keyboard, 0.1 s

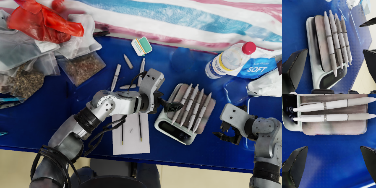R 344 787 53, -38 90 19, 49 2 87, 76. L 183 774 114, 84 52 14, 51 -71 -48, 82. Camera 856, 12 98 17, 99 -12 0

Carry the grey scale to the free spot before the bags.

R> r1 x1
